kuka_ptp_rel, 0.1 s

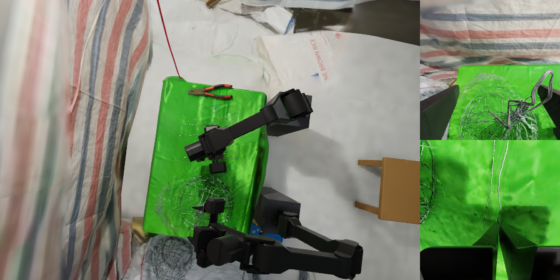R joints 31 115 82 -53 -12 16, 311 -1 31, -6 20 -98, 26 -94 -21, 0. L joints -1 70 73 -43 1 -1, 355 219 279, 76 -3 -65, -3 -100 2, 86. Camera 331 11 1024, 1 -6 -100, -99 -13 0

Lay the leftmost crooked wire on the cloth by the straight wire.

R: PTP_REL {A1 0.06, A2 0.15, A3 0.14, A4 -0.22, A5 0.18, A6 -0.02}
